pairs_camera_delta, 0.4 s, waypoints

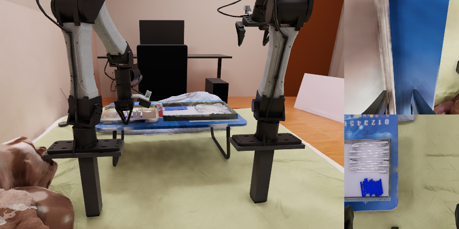R 315 -286 880, -3 72 70, 100 -3 8, 98. L -177 22 870, 4 96 27, 9 27 -96, 24. Camera 295, 0 -95 -30

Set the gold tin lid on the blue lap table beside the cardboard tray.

R: position x=+0 y=+0 z=+0 grip=+1 | L: position x=-5 y=-64 z=-29 rotation rx=+0.7 ry=-0.7 rz=+1.9 grip=+6
